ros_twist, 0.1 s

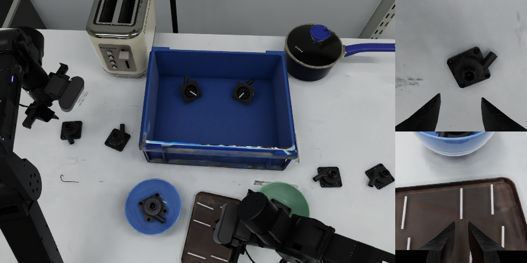R 166 -13 34, 20 60 -78, 95 -31 0, 15. L 427 387 99, 4 0 -100, -94 33 -4, 39. Camera 41 32 776, 44 1 -90, 3 -100 0

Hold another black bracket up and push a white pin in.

right_twist: {linear: {x: 0.000, y: 0.000, z: 0.000}, angular: {x: 0.00, y: 0.00, z: 0.00}}
right_gripper: {position: 0.014}
left_twist: {linear: {x: 0.001, y: 0.016, z: -0.020}, angular: {x: 0.02, y: 0.01, z: -0.07}}
left_gripper: {position: 0.038}
